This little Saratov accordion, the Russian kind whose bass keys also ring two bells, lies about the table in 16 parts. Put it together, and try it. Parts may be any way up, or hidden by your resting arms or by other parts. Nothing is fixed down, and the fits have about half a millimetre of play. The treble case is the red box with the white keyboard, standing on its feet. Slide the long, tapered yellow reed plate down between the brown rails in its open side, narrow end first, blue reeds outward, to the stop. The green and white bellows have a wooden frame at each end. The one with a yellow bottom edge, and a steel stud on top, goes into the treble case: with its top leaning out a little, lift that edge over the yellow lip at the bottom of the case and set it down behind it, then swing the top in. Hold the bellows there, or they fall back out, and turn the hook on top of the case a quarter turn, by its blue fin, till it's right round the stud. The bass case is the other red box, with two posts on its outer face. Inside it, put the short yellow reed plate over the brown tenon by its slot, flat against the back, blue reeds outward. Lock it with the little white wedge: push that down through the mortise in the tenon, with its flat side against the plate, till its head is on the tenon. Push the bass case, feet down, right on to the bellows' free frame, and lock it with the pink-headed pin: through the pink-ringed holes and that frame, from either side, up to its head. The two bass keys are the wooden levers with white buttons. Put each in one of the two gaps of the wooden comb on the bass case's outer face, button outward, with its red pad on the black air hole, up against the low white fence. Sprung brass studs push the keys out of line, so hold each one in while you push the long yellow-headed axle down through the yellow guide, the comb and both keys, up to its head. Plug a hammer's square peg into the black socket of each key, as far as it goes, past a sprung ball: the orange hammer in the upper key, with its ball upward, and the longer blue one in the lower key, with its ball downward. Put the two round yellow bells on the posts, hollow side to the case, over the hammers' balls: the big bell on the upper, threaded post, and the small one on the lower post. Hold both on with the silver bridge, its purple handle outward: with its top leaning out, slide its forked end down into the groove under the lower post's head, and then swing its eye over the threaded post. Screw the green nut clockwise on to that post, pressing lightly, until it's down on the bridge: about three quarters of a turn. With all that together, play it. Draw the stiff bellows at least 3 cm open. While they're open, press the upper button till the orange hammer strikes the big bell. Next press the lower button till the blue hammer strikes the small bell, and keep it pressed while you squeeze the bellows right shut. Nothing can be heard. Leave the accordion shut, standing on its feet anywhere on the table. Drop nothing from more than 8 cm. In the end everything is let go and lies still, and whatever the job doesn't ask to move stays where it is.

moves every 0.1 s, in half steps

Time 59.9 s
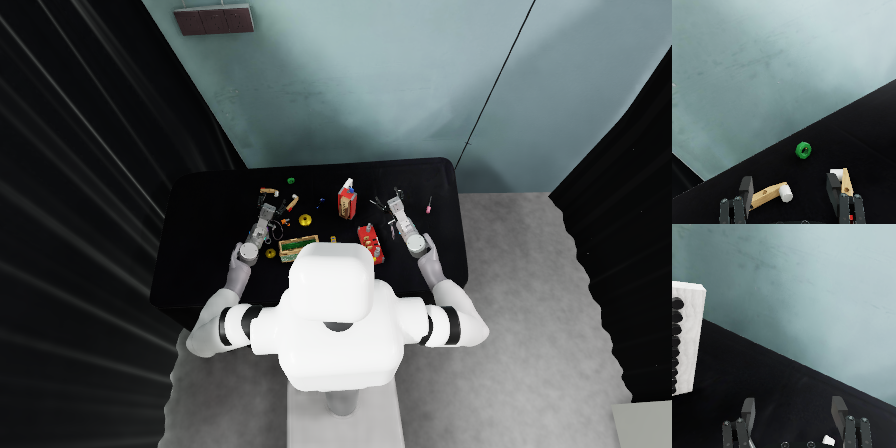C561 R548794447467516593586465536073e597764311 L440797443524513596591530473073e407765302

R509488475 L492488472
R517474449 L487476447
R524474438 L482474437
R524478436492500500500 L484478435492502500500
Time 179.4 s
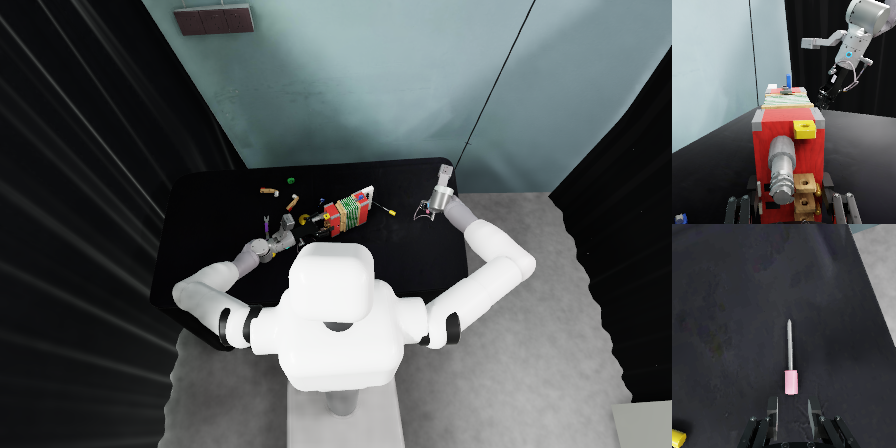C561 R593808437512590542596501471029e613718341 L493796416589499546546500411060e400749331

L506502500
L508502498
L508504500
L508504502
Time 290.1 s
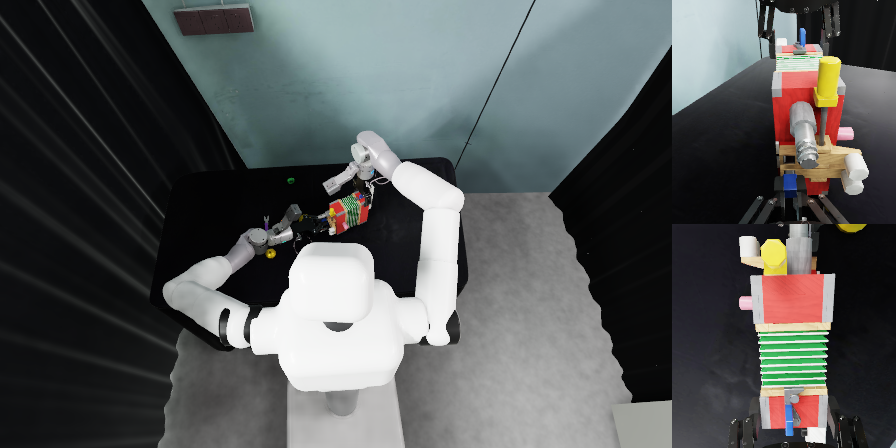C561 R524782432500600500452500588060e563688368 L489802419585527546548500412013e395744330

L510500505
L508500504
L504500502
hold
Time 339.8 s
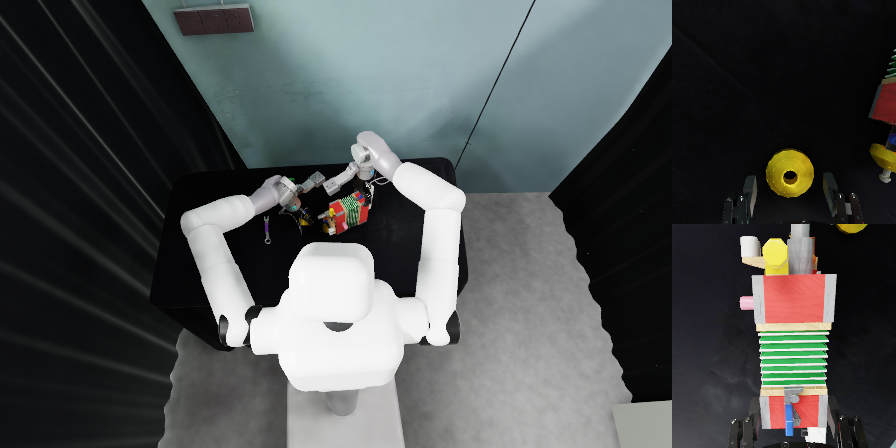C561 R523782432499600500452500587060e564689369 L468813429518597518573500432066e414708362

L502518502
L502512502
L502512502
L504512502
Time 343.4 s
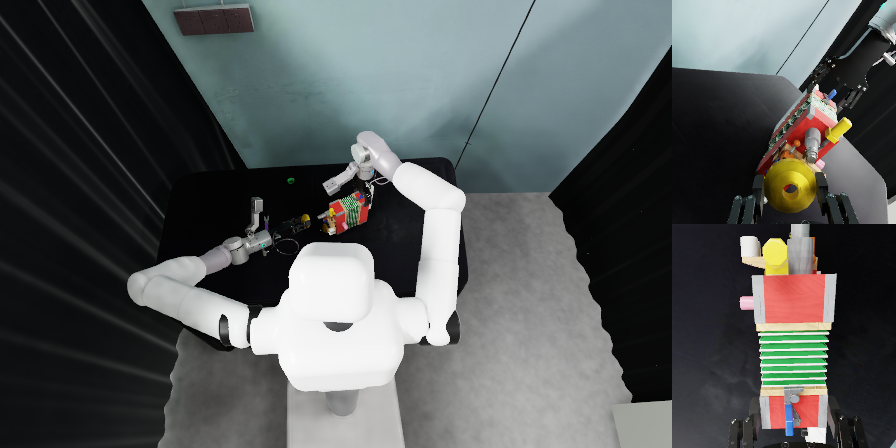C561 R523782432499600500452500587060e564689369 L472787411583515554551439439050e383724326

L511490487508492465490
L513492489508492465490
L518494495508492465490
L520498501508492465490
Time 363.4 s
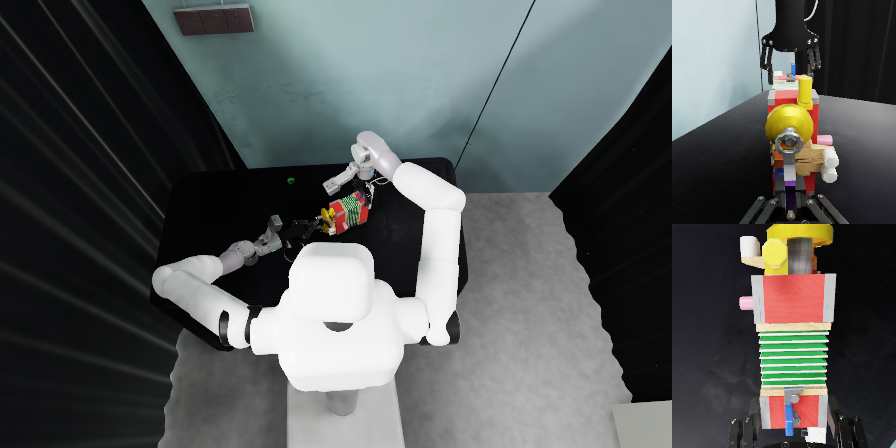C561 R524782432499600500452500587060e564689369 L481795412588507547547499412011e391734334

hold
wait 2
L502502500498500502490
L504500500
L504496502498502504490
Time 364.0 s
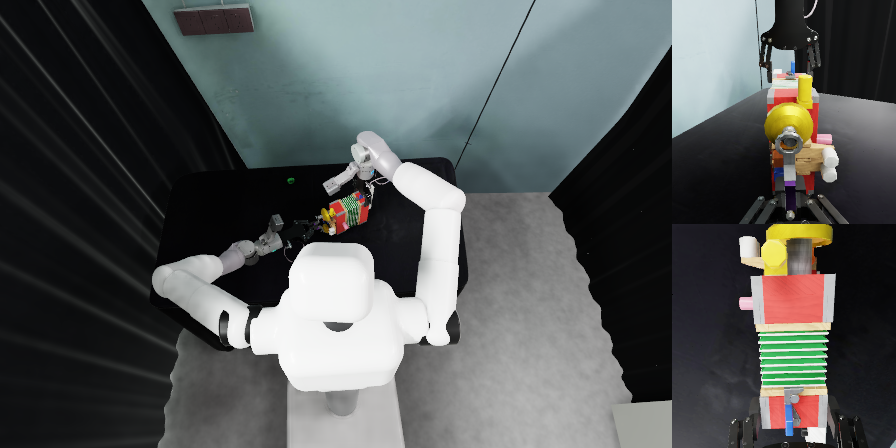C561 R524782432499600500452500587060e564689369 L482796412588509547547499412011e391734335

L502500500498502506490
L502498502498500506490
hold
L502498502498500504490
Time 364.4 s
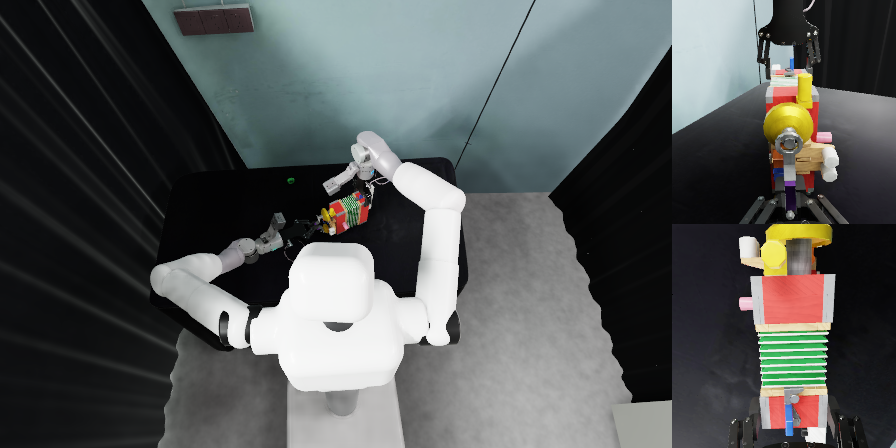C561 R524782432499600500452500587060e564689369 L482796412588513546547499412011e390732335

L502498502496500506490
L502498502496500506490
L502498502498500506490
L504498502496500506490
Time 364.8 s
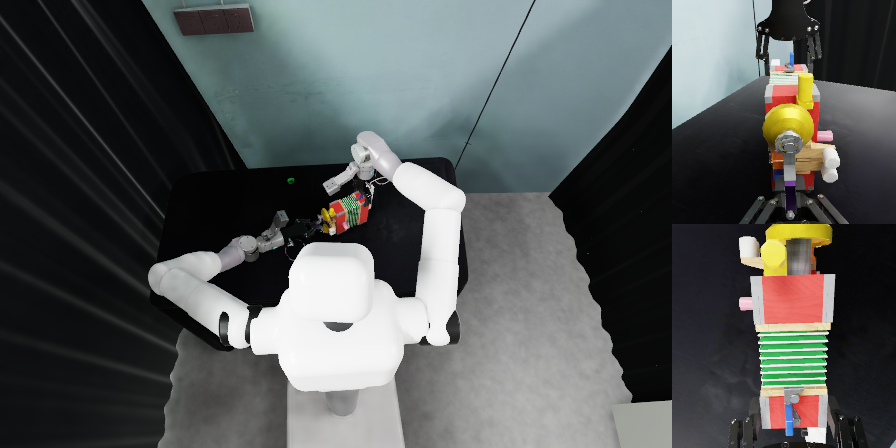C561 R524782432499600500452500587060e564689369 L483796413587518546547499412011e390730335

L504498504496500506490
L504498504496500508490
L504498504496500508490
L504498504496500506490
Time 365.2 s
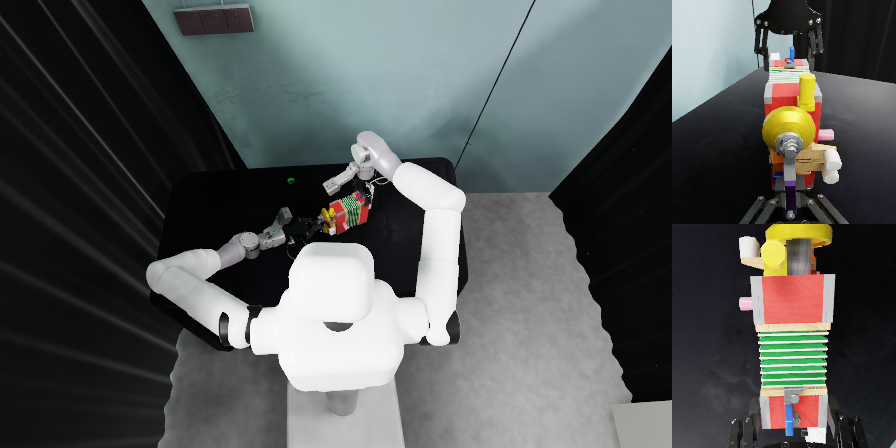C561 R524782432499600500452500587060e564689369 L484796413586523545547499412011e389728336

L504498504496500506490
L502498502
L500500500
hold
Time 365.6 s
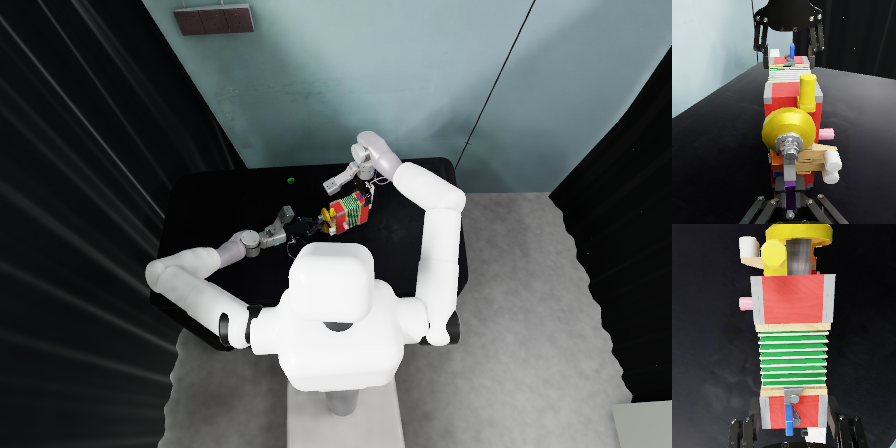C561 R524782432500600500452500588060e565689369 L485796414586526545547499411011e389727336

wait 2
L500500500500500500514
L500500500500500500509
L500500500500500500507
hold
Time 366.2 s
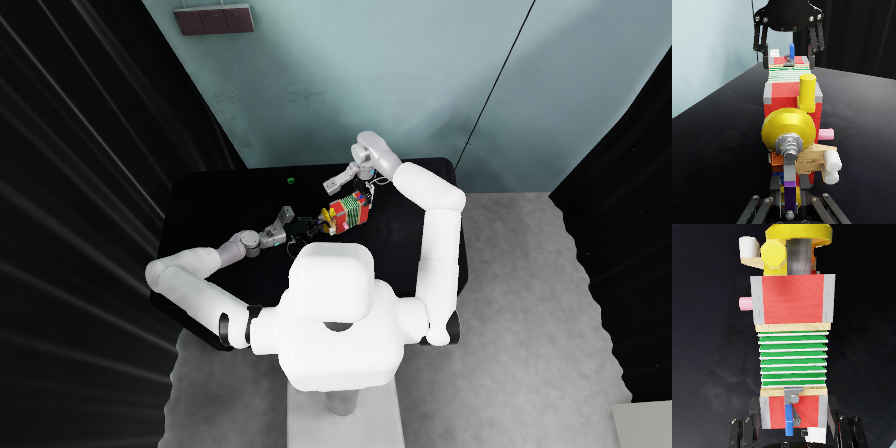C561 R524782432500600500452500588060e565689369 L485796414586526545547499411020e388727335

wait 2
L473492488500496500500
L448486475498494500500
L444486475498492502500
L458490495496480502522
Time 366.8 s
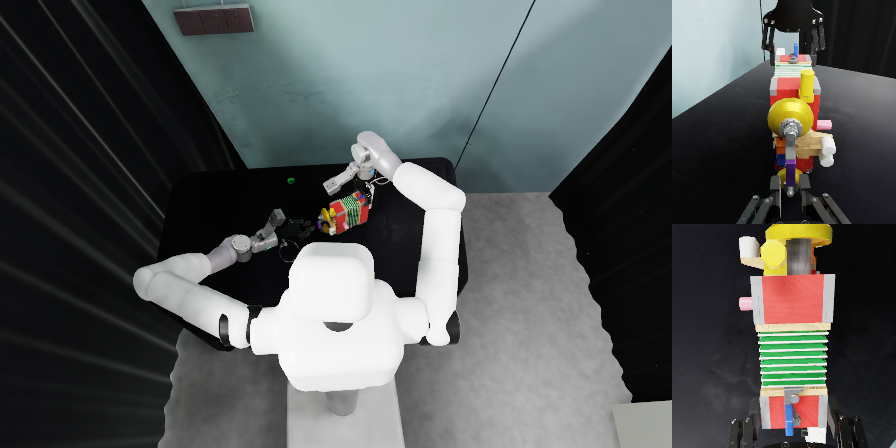C561 R524782432500600500452500588060e565689369 L476794410582527550552498415024e384724329

L462494508494468502522
L465496522492464502513
L466502534490464505500
L469502550492464504500
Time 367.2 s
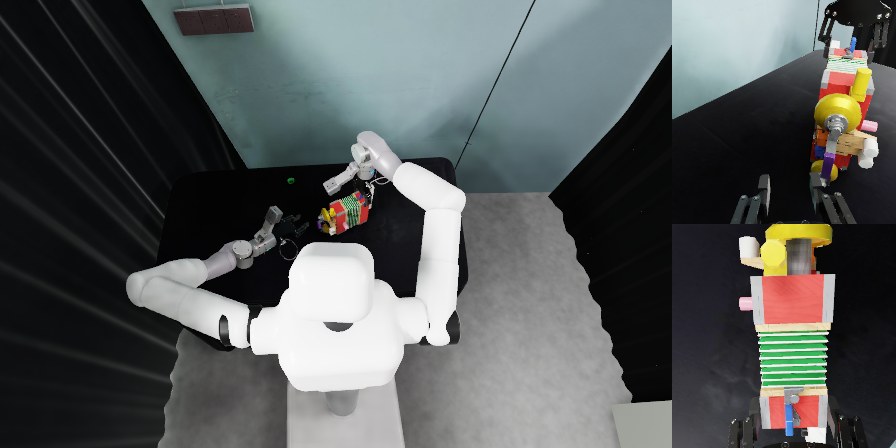C561 R524782432500600500452500588060e565689369 L468794417566533568573496432041e382722326

L472502562494466502500
L488500539496480500500
L490504541496482502500
L481510557494474502500
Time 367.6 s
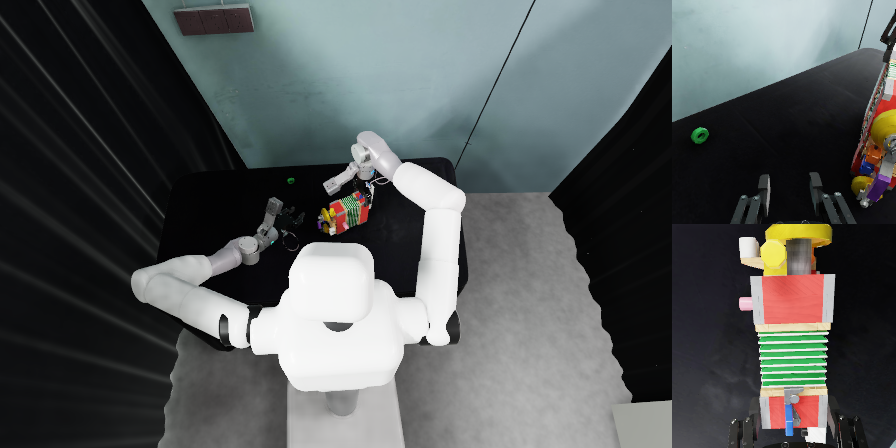C561 R524782432500600500452500588060e564689369 L463795427551537578585495447041e384724329

L487504553496478502500e517522519
L487506553496480502500e519524521
L484514563494474502500
L487510559496476502500
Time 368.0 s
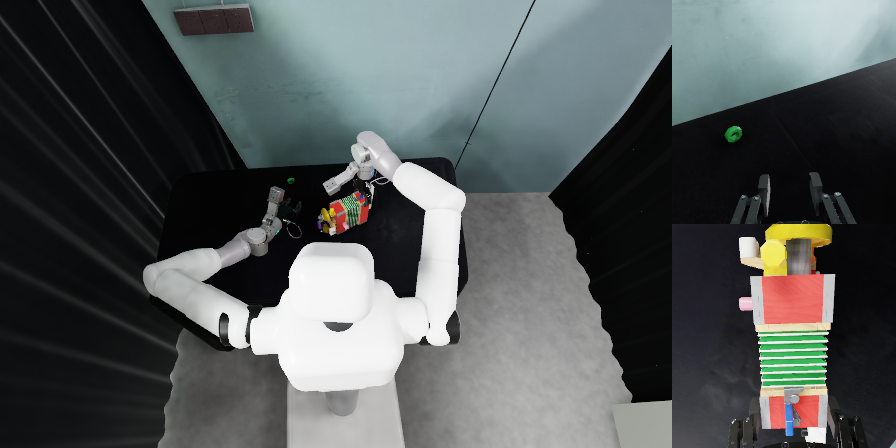C561 R524782432500600500452500588060e564689369 L459797439536540584593495463041e388728334

L491510557496478502500
L486518563494474502500
L491514555496478502500
L491516555496476502500
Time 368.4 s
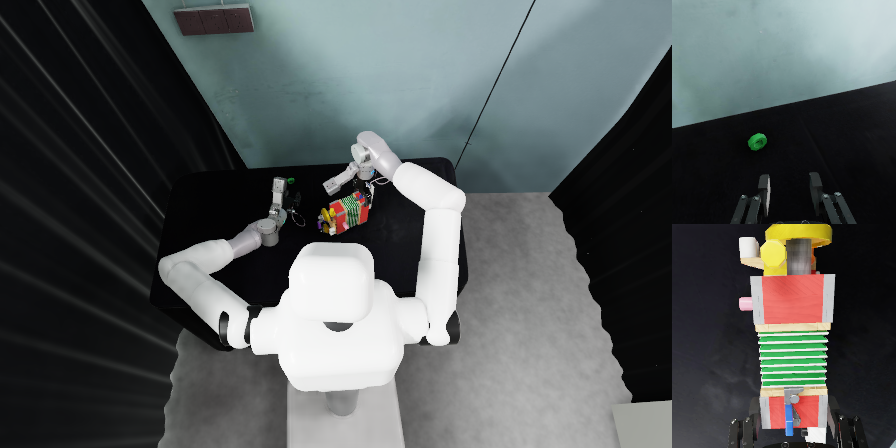C561 R524782432500600500452500588060e564689369 L456800450519544588598496480041e395731342

L488522561494470502500
L497516546494478502500
L498516538494478502500
L492520539496474502500e552530525
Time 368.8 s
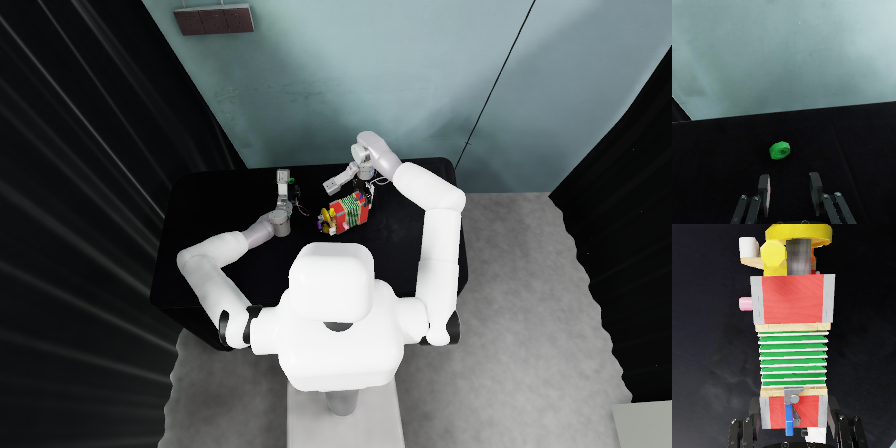C561 R524782432500600500452500588060e564689369 L453803460501547588600498499041e405735348

L500518534496478502500e551530521
L501514516496488500500
L501512512498494500500
L497518512498494500500
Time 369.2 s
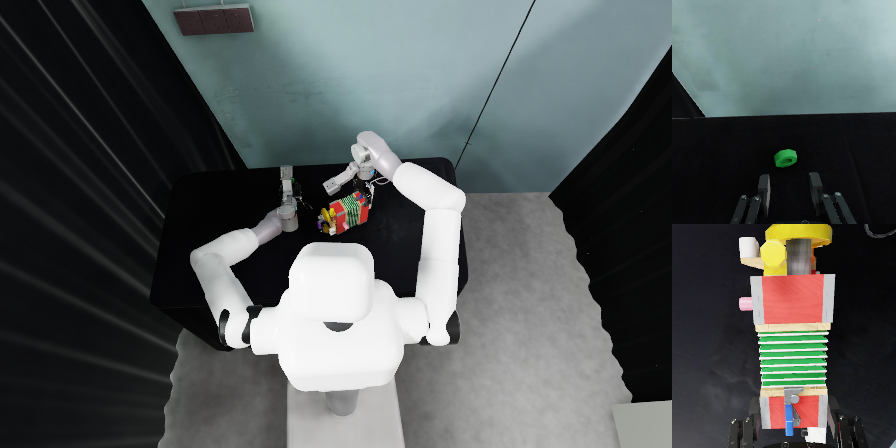C561 R524782432500600500452500588060e564689369 L453806464493549587600499508041e411739351

L501518512498492500500
L501514510498494500500
L501512510500494500500
L499514510
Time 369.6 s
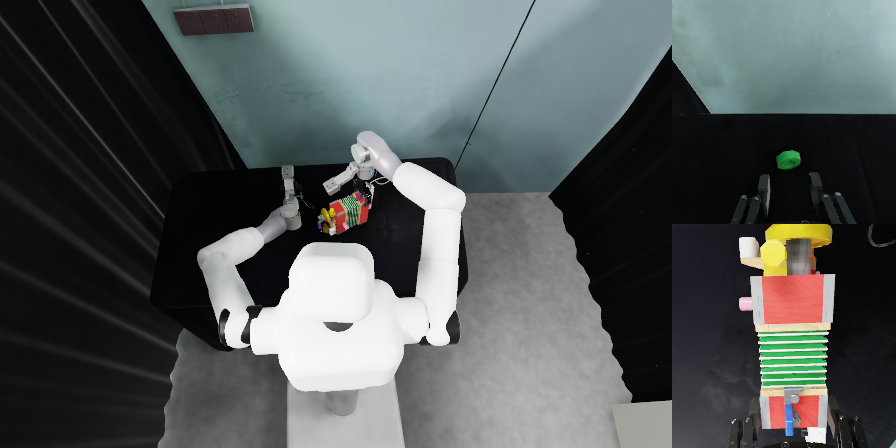C561 R524782432500600500452500588060e564689369 L453808466490549586599500512041e415740353

L500514508498496500500
L500512506498496500500
L502506504
hold
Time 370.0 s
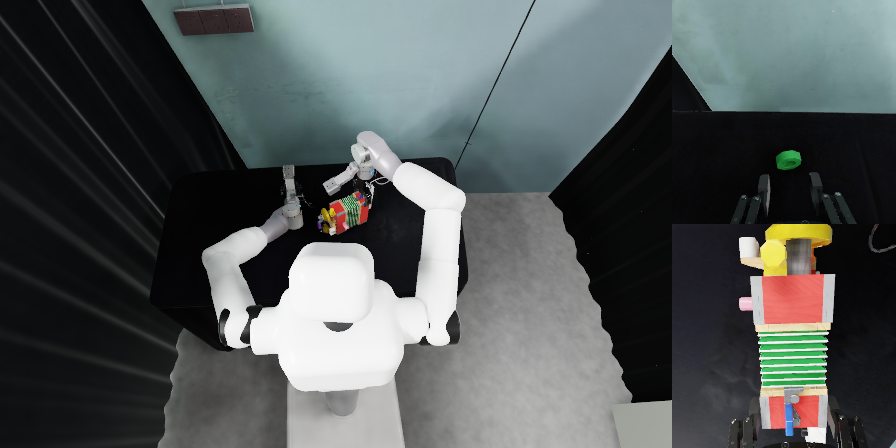C561 R524782432500600500452500588060e564689369 L453811467488550586599500514041e418741354

hold
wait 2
L499512510
L497522520
L497520518
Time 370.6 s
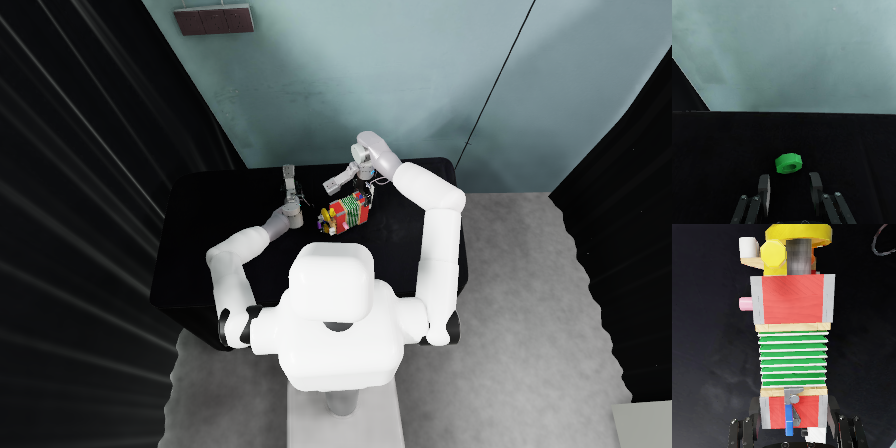C561 R524782432500600500452500588060e564689369 L452813470488550586599500514041e421742354

L499514514
L499510514
L499510514
L498506508
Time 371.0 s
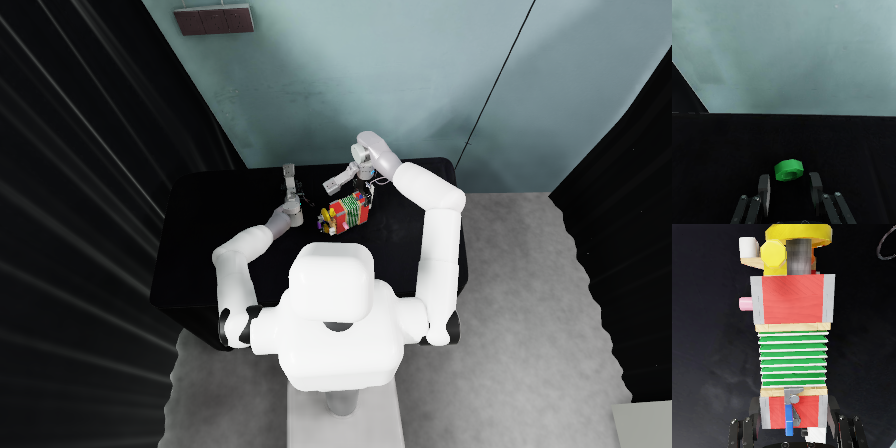C561 R524782432500600500452500588060e564689369 L452815472488550586599500514041e425743355

L498506506
L499506510
L499508512
L499506510
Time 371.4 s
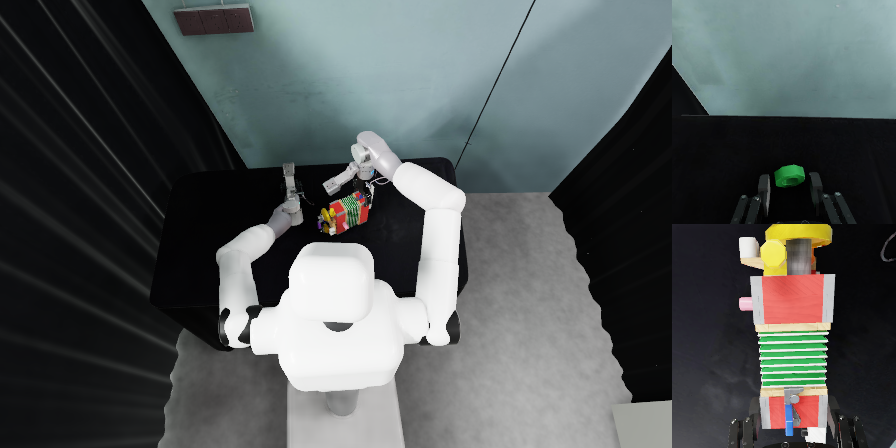C561 R524782432500600500452500588060e564689369 L452816474488550586599500514041e428743356

L500504504500498500490
L500502500500498500490
L502502500500500500493
hold
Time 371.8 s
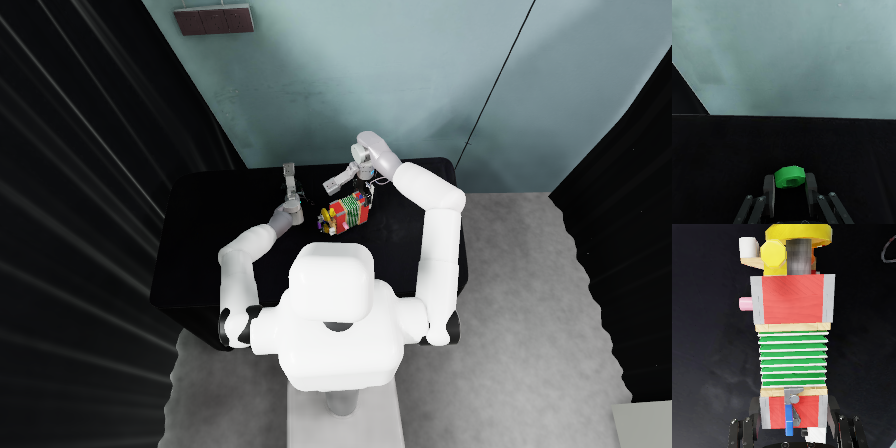C561 R524782432500600500452500588060e564689369 L452817475487550586599500515031e429744356

hold
hold
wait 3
L500500500500500500469
L500500500500500500469
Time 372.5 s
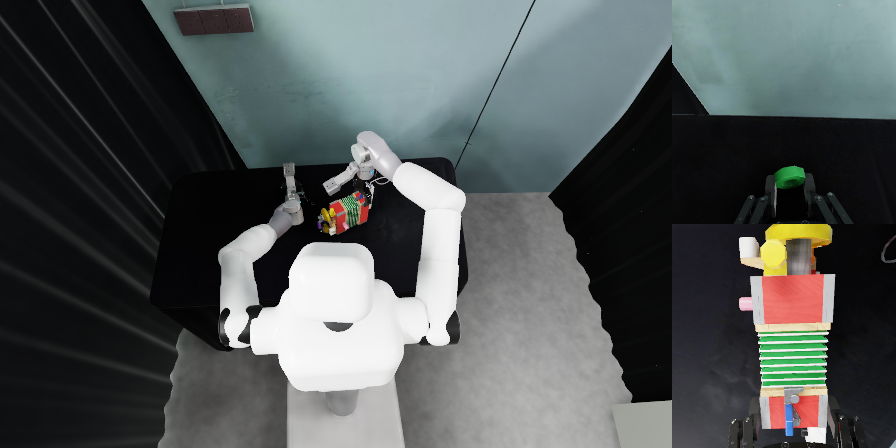C561 R524782432500600500452500588060e564689369 L452817475487550586599500515028e428743356

L500500500500500500473
L500500500500500500473
L500500500500500500473
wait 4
L500470500500506502490
L500438500500510504490
L492414500502522508490
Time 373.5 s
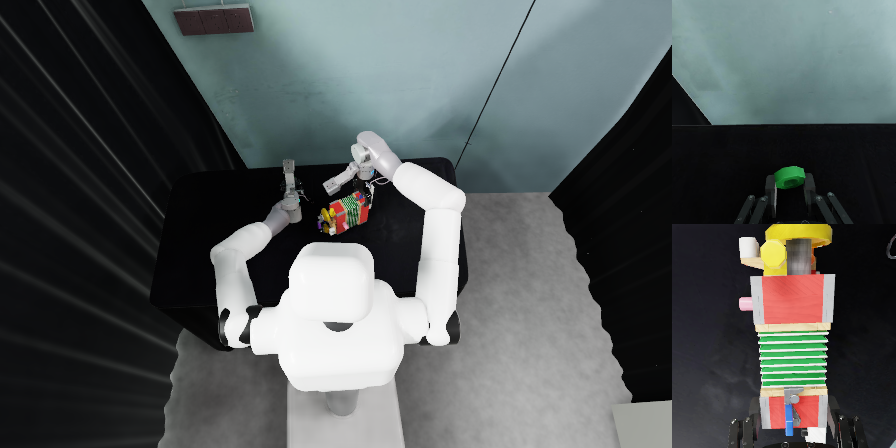C561 R524782432500600500452500588060e564689369 L453810474492550586600502509028e422740356

L494410498505534512490
L486414493503538514490
L487416489501538514490
L481418487501536514490
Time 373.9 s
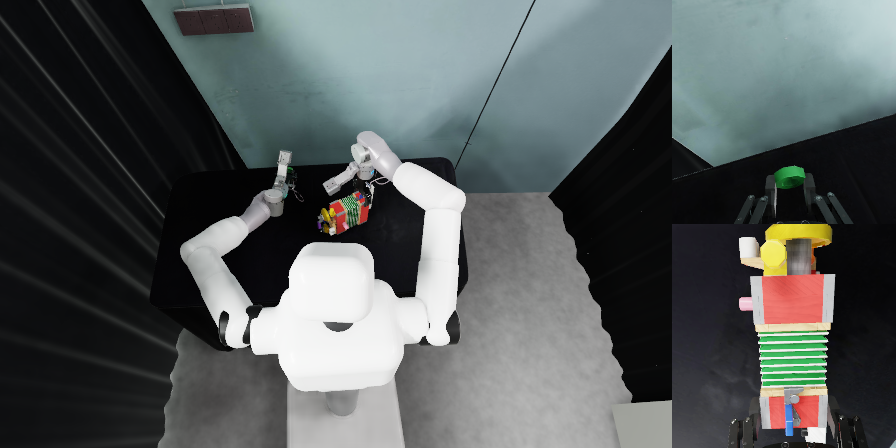C561 R524782432500600500452500588060e564689369 L452793472511549586598511481028e406729353

L481422483501534516490e438452472
L477430479499534516490e444454469
L479432477497534514490
L470434474495532518490
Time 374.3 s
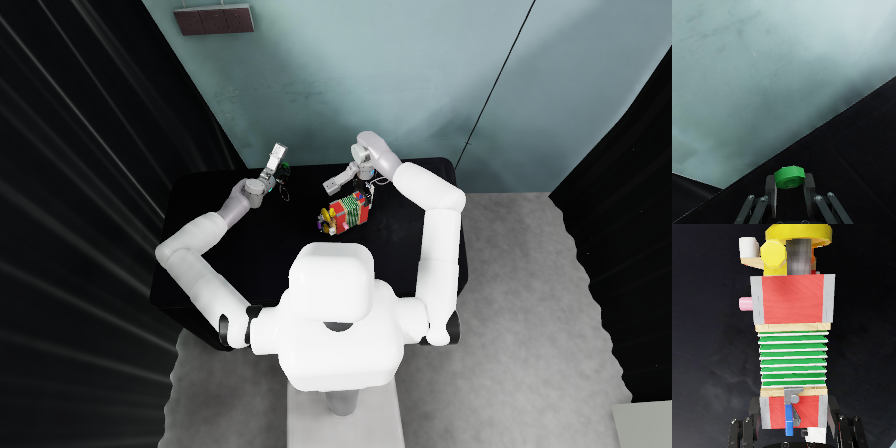C561 R524782432500600500452500588060e564689369 L449781467528554580587521456028e395719347

L470438472495532518490
L468444468493532520490
L466450466493530520490
L468454464491530521490
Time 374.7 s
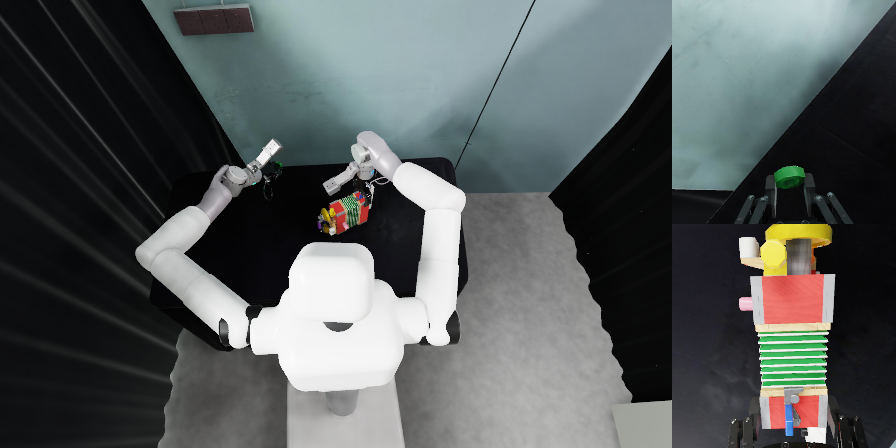C561 R524782432500600500452500588060e564689369 L444771459538563568570528434028e390708343

L466460462489528523490
L464464462489526523490
L462470460487526523490
L459478458485524525490
